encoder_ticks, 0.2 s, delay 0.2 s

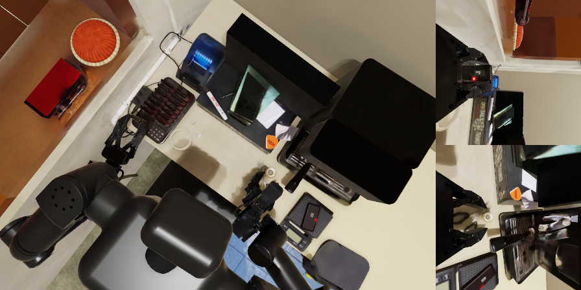R joints -8 -59 61 -144 -77 10 -80, 288 -150 65, 62 -4 -79, -5 -100 1, 56. L joints -117 168 -177 -99 17 -64 4, 165 344 135, 99 16 6, 16 -99 4, 49. Camera 212 23 1182, 6 4 -100, 62 -79 0
1956,1381,2746,415,1177,2166,1142,56,717,3960,31,925,2240,1316,2097,49

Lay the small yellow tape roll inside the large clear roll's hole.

1962,1396,2734,418,1175,2180,1137,55,697,3970,34,951,2234,1297,2093,30
